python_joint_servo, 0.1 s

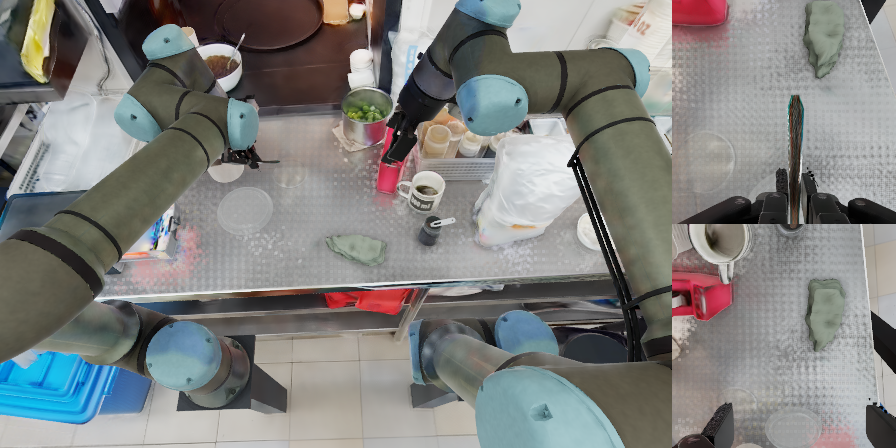R joints 91 -110 108 -93 -71 -75, 364 -85 340, 8 33 -94, -98 22 0, 88. L joints 70 -97 113 -109 -108 -96, 426 211 225, -7 -29 -95, -97 23 0, 12. Camera -140 19 920, 49 1 -87, -3 -100 -2
right.servo_j([1.583, -1.924, 1.879, -1.621, -1.237, -1.313])
right.gripper.move(0.088)
left.servo_j([1.220, -1.691, 1.976, -1.902, -1.878, -1.683])
left.gripper.move(0.012)

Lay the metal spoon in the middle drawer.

left.servo_j([1.463, -1.707, 2.029, -1.847, -1.891, -1.422])
left.gripper.move(0.000)
